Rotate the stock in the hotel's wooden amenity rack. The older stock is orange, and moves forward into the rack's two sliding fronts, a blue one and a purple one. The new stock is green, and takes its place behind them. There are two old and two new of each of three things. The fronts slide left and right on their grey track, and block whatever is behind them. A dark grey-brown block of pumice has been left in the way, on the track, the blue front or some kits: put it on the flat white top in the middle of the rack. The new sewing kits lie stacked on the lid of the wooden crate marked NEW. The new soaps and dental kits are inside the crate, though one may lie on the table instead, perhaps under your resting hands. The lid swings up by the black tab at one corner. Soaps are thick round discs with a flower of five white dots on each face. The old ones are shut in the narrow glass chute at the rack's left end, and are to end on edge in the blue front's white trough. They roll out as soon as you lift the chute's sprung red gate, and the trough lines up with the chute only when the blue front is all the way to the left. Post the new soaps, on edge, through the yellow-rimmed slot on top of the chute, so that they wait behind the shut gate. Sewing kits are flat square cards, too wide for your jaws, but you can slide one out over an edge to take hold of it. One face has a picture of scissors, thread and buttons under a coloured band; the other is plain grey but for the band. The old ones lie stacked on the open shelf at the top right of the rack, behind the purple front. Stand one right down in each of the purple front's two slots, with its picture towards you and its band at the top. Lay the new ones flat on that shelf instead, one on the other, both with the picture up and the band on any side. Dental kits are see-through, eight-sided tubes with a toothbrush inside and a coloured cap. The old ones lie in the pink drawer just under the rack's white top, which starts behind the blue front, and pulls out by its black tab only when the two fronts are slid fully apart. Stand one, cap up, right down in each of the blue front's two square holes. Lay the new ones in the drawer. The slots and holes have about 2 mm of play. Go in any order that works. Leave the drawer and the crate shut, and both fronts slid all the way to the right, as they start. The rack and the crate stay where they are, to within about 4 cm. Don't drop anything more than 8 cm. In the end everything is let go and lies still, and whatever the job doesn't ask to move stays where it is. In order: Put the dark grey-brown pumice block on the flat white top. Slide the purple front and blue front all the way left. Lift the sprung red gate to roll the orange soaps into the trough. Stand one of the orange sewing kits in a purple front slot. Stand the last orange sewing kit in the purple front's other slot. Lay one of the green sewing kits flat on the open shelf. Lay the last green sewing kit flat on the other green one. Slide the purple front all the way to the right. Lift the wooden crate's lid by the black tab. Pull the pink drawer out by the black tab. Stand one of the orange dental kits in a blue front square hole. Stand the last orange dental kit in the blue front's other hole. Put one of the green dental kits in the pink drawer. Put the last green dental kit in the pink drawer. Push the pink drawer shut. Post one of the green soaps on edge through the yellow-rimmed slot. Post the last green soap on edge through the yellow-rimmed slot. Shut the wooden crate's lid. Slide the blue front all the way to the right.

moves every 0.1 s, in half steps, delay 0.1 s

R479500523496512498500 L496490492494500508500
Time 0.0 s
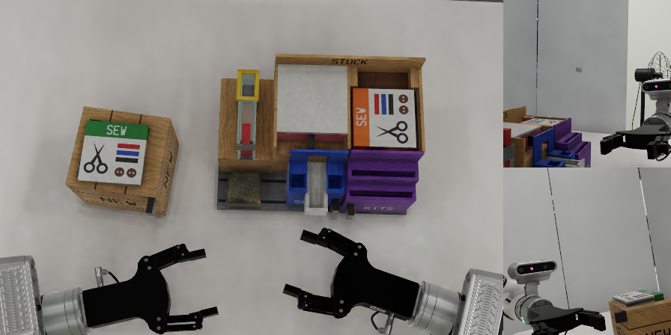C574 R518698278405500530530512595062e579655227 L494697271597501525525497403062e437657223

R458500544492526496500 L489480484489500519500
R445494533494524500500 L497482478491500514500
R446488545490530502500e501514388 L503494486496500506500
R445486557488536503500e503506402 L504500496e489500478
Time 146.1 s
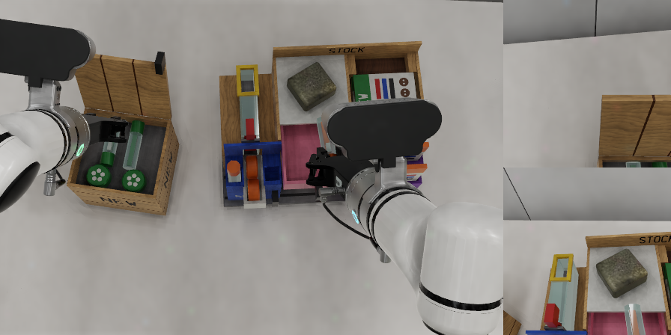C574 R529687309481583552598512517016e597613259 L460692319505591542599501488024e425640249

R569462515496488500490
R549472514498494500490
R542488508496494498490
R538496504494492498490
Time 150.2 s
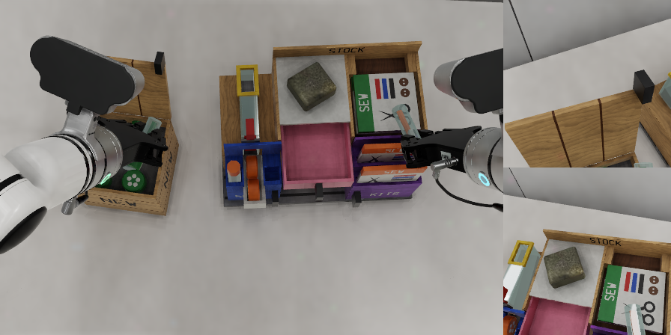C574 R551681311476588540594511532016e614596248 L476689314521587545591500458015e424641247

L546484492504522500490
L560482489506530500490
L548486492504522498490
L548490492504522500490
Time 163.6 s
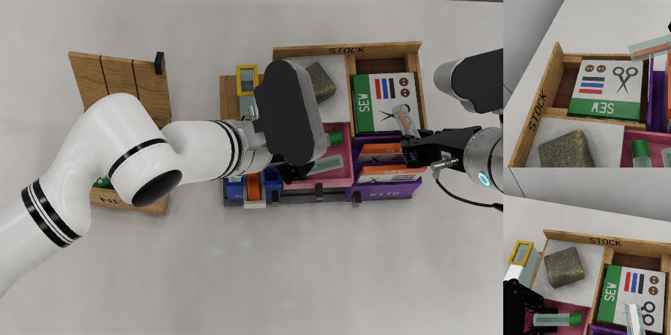C574 R551681311476588540594511532016e614596248 L524700315551581530526519405016e439636259

hold
hold
hold
hold
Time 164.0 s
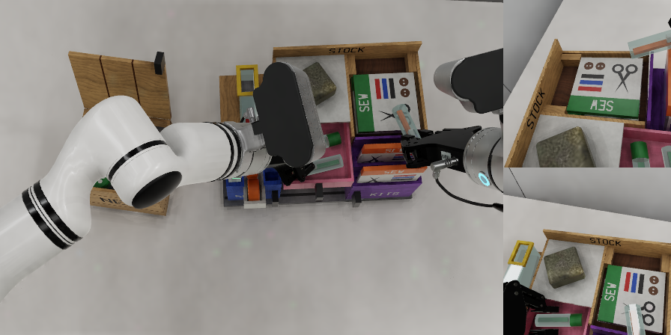C574 R551681311476588540594511532016e614596248 L524700315551581530526519405021e439636259

hold
L500470500
L500440500
L500452506
L496486504
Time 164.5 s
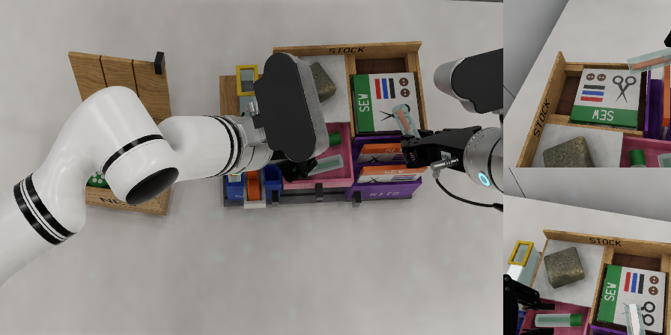C574 R551681311476588540594511532016e614596248 L524694315551580530526519405021e439634260

hold
hold
hold
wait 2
R476502497504496508490 L499496470500500494479
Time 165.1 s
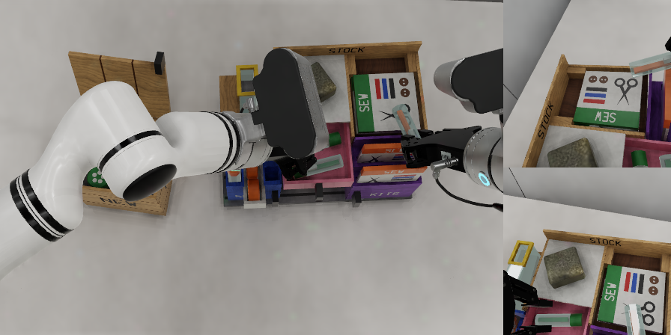C574 R551681311476588540594511532016e614597248 L524693315551581530526519405021e438634260

R454506494511494516490 L497492440501500486479
R442508491513492519490 L491496426501502482489
R462506494509494514490 L490500456501500488500
R458506494509496514490 L496514460500498494500
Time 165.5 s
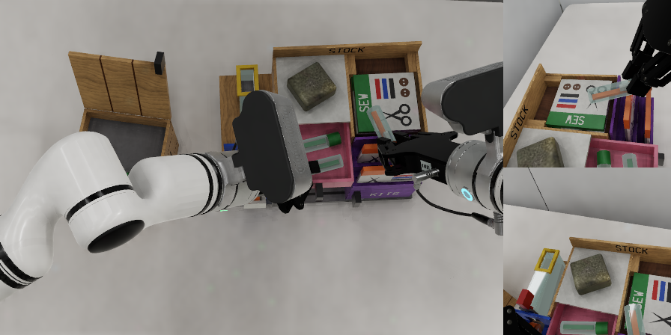C574 R543682310466583545591518537016e615602245 L524691304559575530526517405000e431640252

R446506495513496517490 L504524448502498494500
R435508487515492519490 L507530434502500494500
R433508489515492521490 L515532471
R425508489517492525490 L526534507
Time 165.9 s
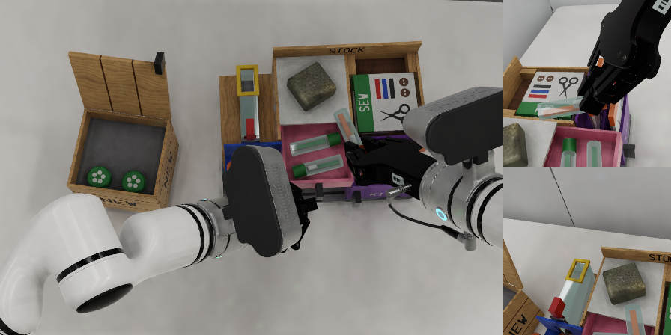C574 R533683310455573551587524543016e616612241 L524696295561573531527518405000e429645244

R441508489513494521490 L525526515
R472506491482528535490 L516508533
R494502498452558550490 L505500560
R496502496444562555490 L498494576
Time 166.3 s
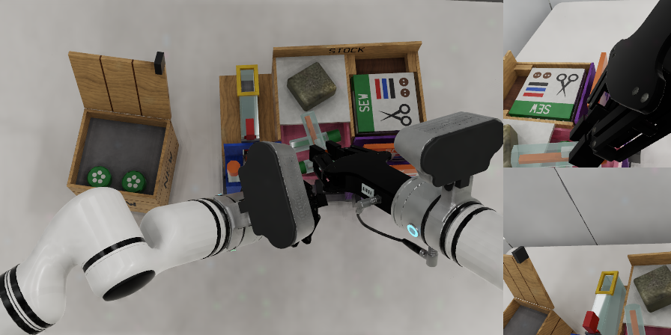C574 R524684309446564555584545530016e614625235 L527701300561573531527517405000e432646246

R496504494448558552490 L497496574e508464548
R498504496466540536490 L498496552e506472534
R496504496462544538490 L498494540
R496500498448560550490 L500496536
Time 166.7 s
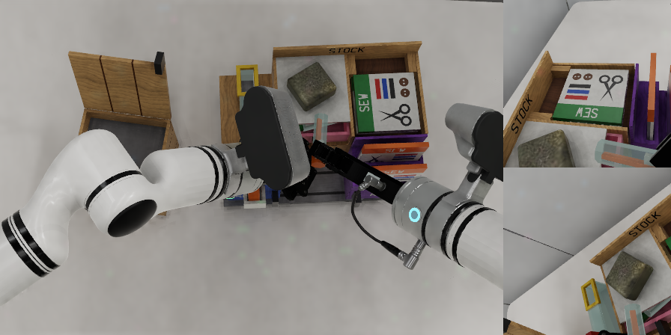C574 R524684308446564555566573481016e611634230 L526701312561573531527517405000e434640253

R494502496443566557490 L499496528
R494502494443566559490 L502496510
R494502494443566559490 L484478491500498498500
R494502496443566559490 L467458476498498498500
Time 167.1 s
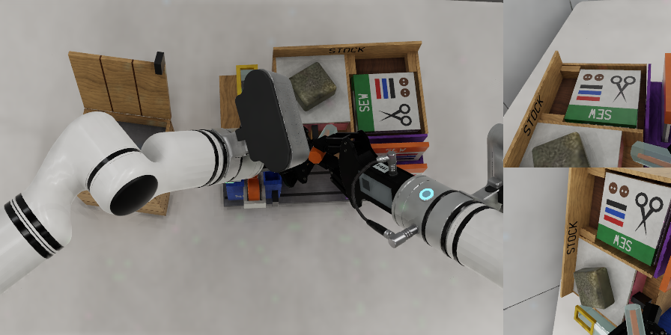C574 R525684309446564555512570430016e603644225 L526700315561573531528517405000e434638255

R494502496450558552490 L448462464488496503500
R494502496456552546490 L442470461478492505500
R496502498464542536490 L452476466480494503500
R494498498464542538490 L449484470480494503500
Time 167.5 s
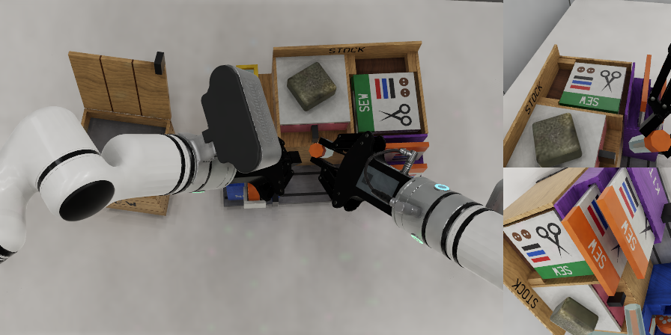C574 R524684308446564555458536416016e594651221 L518692308560576525531507405000e426635254

R496498498458548542490 L438488469474492505500
R496500496464542536490 L443490475478494505500
R470510497487516521490 L447496482482494507500
R452516496503496512490e502502490 L447502486482494507500
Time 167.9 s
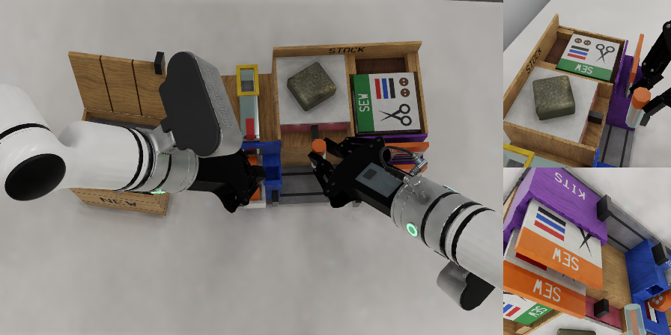C574 R523685308446564554431502428016e587654219 L507690302557581515535493406000e421631255

R450518494504492510490e516496495 L452502492486496505500
R468514499504496506490 L464500494488498503500
R474512499502496504490 L470502493490496502500
R480506499e510494504 L480502495494498502500
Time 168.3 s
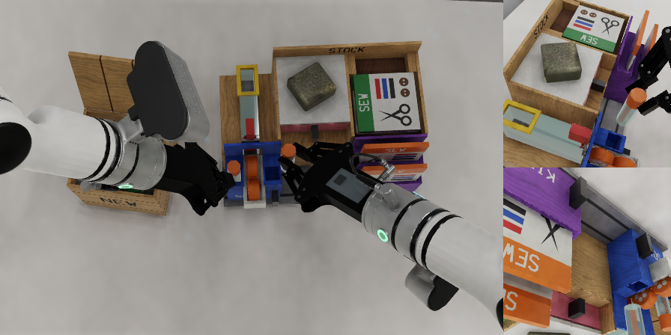C574 R515688308440559554433500426016e588655218 L498690300554584508537485408000e418628255

R486508499e518492505 L492500498
R494514500502498500490
R496516500
R496512500
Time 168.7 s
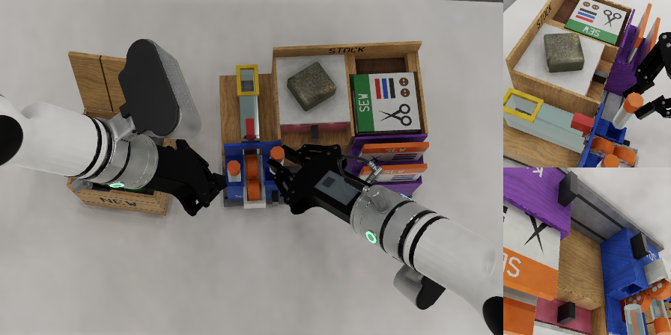C574 R512690307439558553434500425016e589654218 L496691299553585507538484409000e417627255

R494510498500500502490e514494501
R492512498e516492501
R498512500
R498506500
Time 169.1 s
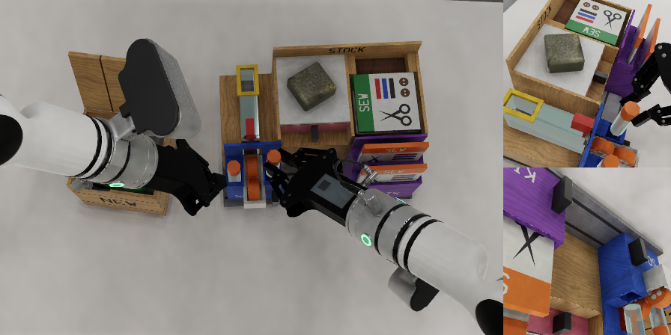C574 R511693307438558553434499425016e591653218 L497691299553584507538484409000e417627255

hold
hold
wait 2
R500502500
R502504498
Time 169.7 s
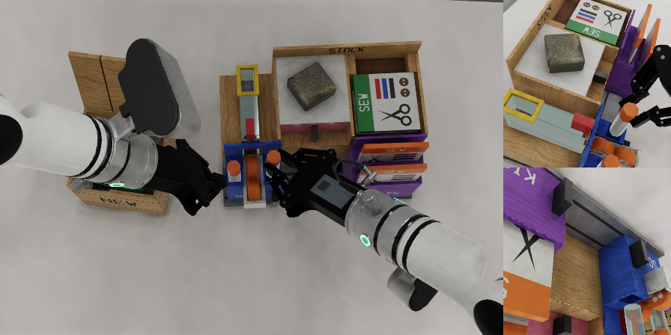C574 R511693307439558553434500425016e591653218 L497691299553584507538484409000e417627255

R500508498
R500510500
R500510500e514494503
R498512500e514492503
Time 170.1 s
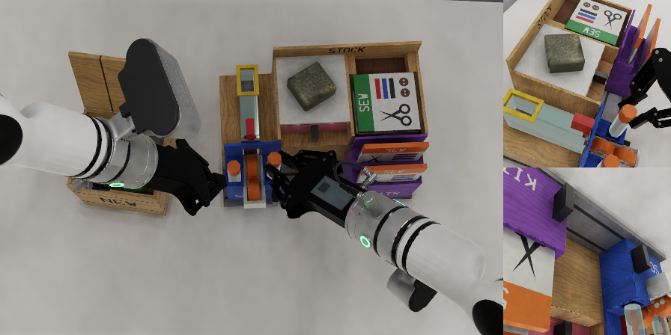C574 R511695307438558553434499425016e591653218 L497691299553584507538484409000e417627255

R504510502
R500500500500500500490
R500500500
hold
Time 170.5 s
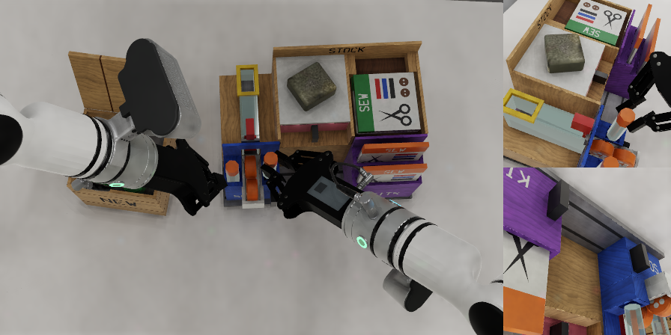C574 R511695307438557554434499425016e592653218 L497691299553584507538484409000e417627255

hold
R500498500
R500494500
R504490500
R508488502
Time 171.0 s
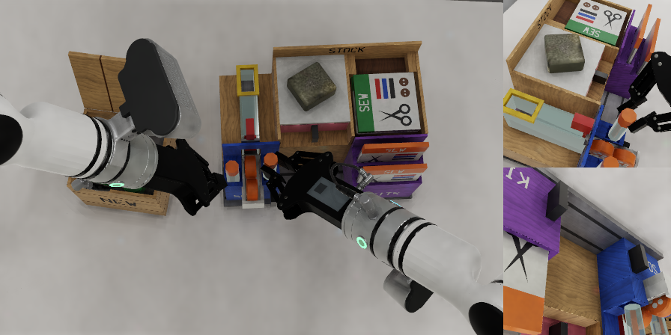C574 R510695307438557553434499425016e592653219 L497691299553584507538484409000e417627255

R508494502
R506498502
hold
hold
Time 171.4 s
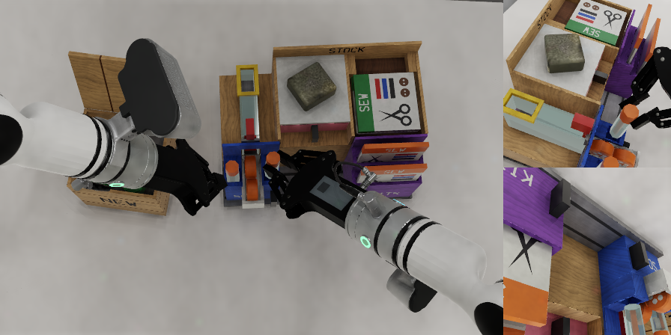C574 R511694307438557553434499424016e593652219 L497691299553584507538484409000e417627255

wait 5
R498500500
R496502498
R496506498
R494510498
R496514498
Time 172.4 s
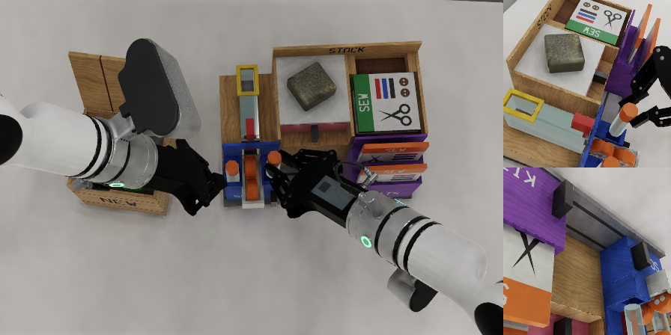C574 R512694307438557554434500425016e593652218 L497691299553584507538484409000e417627255

R496514498
R498510498e506496506
R500514496e508494506
R500500500
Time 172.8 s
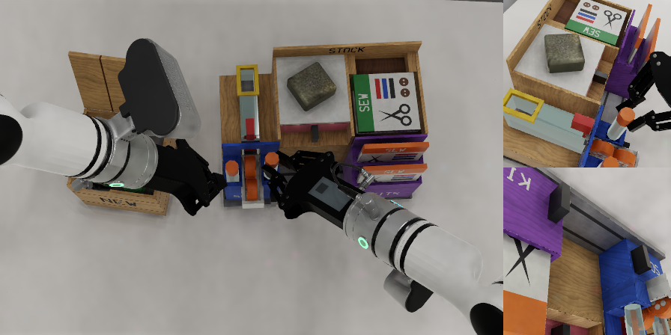C574 R511696307438557554434499425016e593652219 L497691299553584507538484409000e417627255

R500500500
hold
R502508498
hold
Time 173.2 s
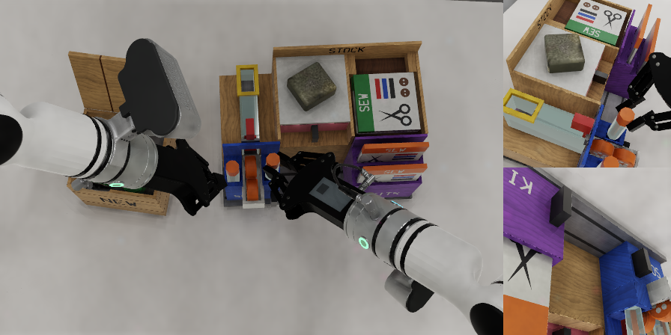C574 R511696307438557554434499425016e594652219 L497691299553584507538484409000e417627255

R500494498
R500484498
R498484498
R496492496
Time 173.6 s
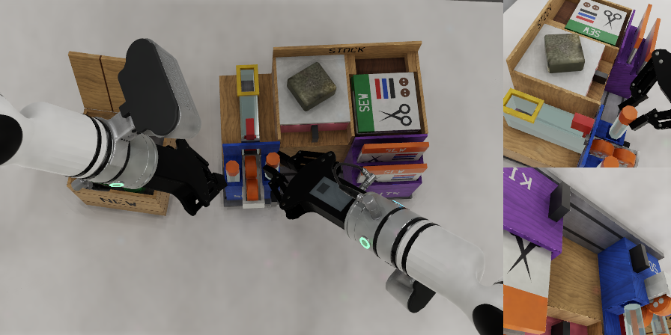C574 R511694307438557554434499425016e594651219 L497691299553584507538484409000e417627255

R498498498
hold
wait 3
R500502502
R500506502
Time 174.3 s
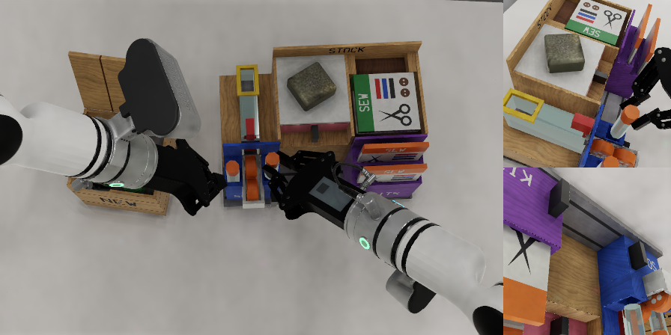C574 R511694307438557553434499425016e594652219 L497691299553584507538484409000e417627255

R498508502
R498512500
R496514498
R498510498
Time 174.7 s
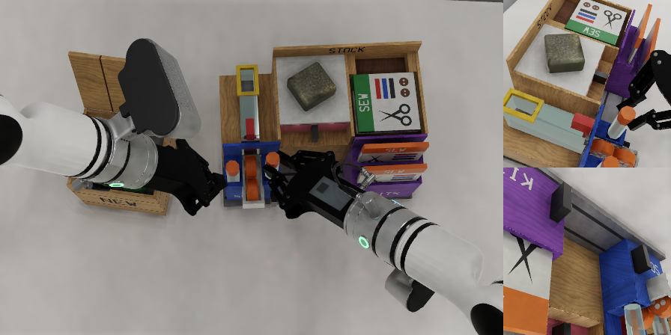C574 R511695307438557554434499425016e594652219 L496691299553584507538484409000e417627255

R498510498
R498514498
R500512498
R498510498
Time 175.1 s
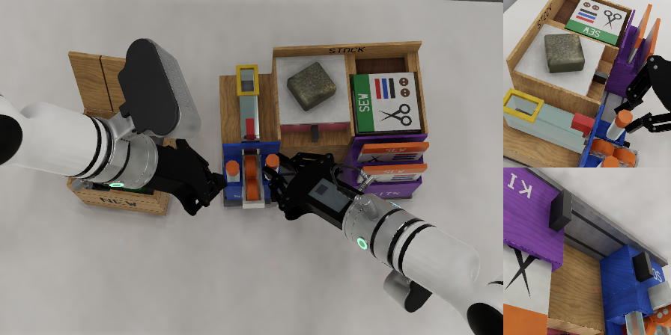C574 R511698307438557554434499425016e593652219 L496691299553584507538484409000e417627255

R498514498
R500512498e508496504
R500510498e508494504
R502512500
